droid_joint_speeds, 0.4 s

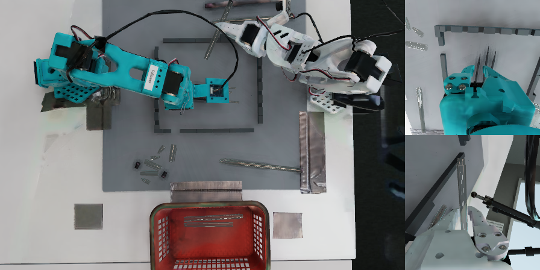R joints 28 -27 88 -38 4, 92 -27 67, 39 84 -39, 14 36 92, 8. L joints 18 -2 21 67 -71, -47 35 42, -3 -5 -100, 100 9 -4, 12. Camera -117 -19 865, 1 2 -100, 5 -100 -2

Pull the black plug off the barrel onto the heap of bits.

[-0.11, -0.03, 0.02, 0.01, 0.00, 1.00, 0.04, -0.07, 0.10, 0.00, 2.02, 0.89]
